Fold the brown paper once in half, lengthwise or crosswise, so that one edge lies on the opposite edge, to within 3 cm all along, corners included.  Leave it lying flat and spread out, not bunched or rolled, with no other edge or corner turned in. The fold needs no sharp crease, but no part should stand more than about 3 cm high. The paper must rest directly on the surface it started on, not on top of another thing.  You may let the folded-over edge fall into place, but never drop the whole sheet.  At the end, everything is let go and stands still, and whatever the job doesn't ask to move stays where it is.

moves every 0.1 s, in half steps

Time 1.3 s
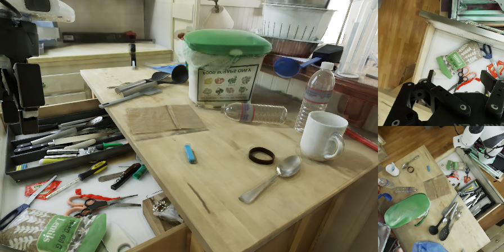C528 R433553333500597477424515563084e329449304

R521498521502506500494
R544498542504512498494
R544498542504512498495
R556498556506514500491
R564500564506516500491
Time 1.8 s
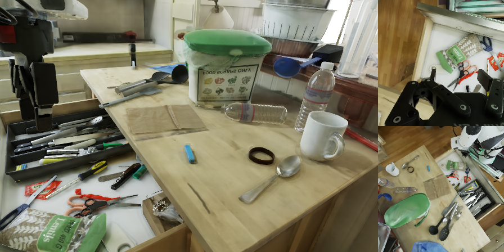C528 R437552338500598479427514567077e334447306

R575500571506518500493
R581500575506520498492
R585502579506520500492
R585504579506522500492
R585506579506522500491
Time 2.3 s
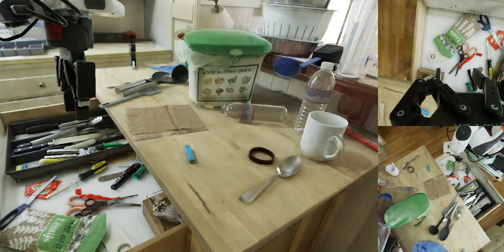C528 R450552351499599484436511576060e349443315

R585508579506522498491
R583508577506520498493
R583510577508520498491
R583512579508522498491
R583514577508522498493
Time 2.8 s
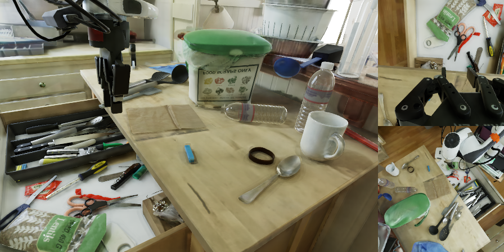C528 R463553364499599489445508583042e362444325

R583520577508522498493
R583524577508522498493
R583526577506520500493
R581534575506520500500
R581540575508520498500
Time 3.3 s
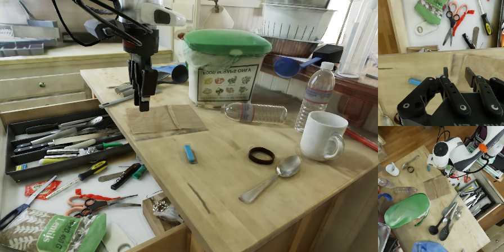C528 R476557377499600494455505589035e375447334

R574542569508520498500
R558534552506516498500
R548534542504514498500
R539530537504514498500
R533530533504512498500
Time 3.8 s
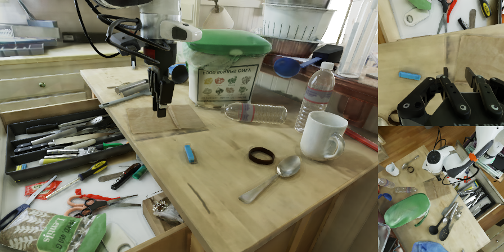C528 R484564384499600497463503593035e384451341

R529528531504510498500
R525524527504510500500
R519518521504508500500
R517514517504508498500
R515514515504506498500
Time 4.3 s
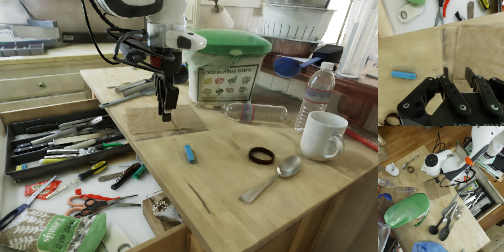C528 R487568387499600498467501594035e388454344

R514516513504506498500
R512518514504506498500
R512516514504506500500
R510512512502506500500
R510506510
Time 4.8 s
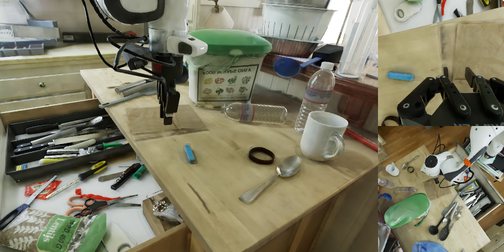C528 R488571388499600499468501595035e389455345

R508502510
R506502508
R506500508
R506500508
R506502508
R504502508
R504502508
R504502508
R504502508
R504502508
R504502506
R504500504
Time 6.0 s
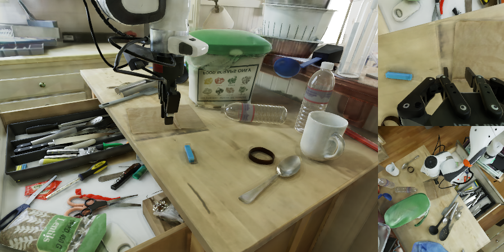C528 R489571389499600499469500595035e390456345

R504500502
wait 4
R502506498
R502510498
R502516498500498500500
R502518498
R500520496
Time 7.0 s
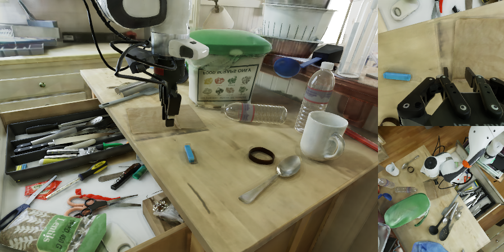C528 R489573389500600499470501595035e391456346

R500520496
R498516498
R498516496
R498516496
R498514496
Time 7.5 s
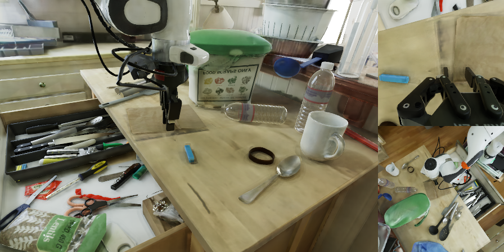C528 R490576390500600499470501595035e392457347

R496516496
R496518496
R496514496
R494516496
R494518494
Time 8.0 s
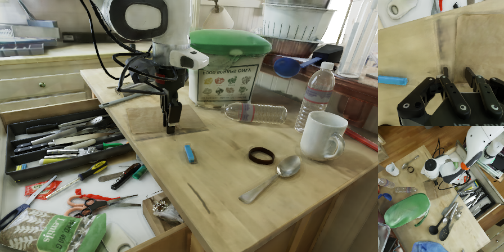C528 R490578390500600499470501595035e393458348

R494520494
R494524494
R500500500500500500500
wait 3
R498502500500500500465
R498502500500500500465
R498502498500500500467
R498504494500500500477
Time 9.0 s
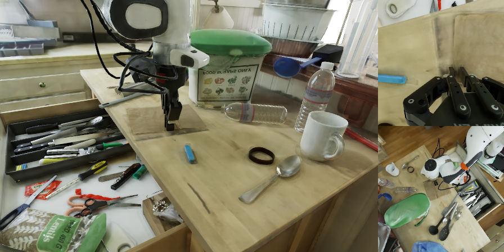C528 R490578391500600500470500596011e393458348

R498504492498500500486
R496506494498500500491
R496504494498500500491
R496504494498500500491
R496504494
R496504494
R496504494
R496504494
R496504494
R496504494
R496504494
R496504494
R496504494
R496502494
R496502496
R496502496
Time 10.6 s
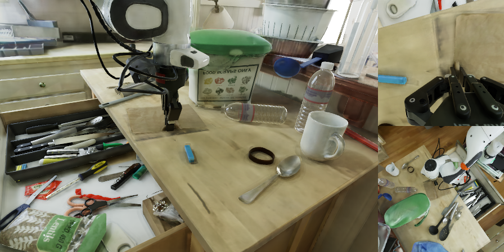C528 R490578390500600499471501596009e392458348

R498470494500496502491
R498438494502494502491
R496402500496494500491
R492368506490494498491
R485354529482496497491
R478356551474498493491
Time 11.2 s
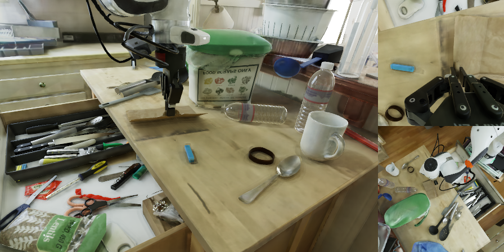C528 R490564391502600493468507594009e389455347

R471386573468500491491
R469418585464500489491
R475446577466502491491
R481474577466502491491
R487492579464504491491
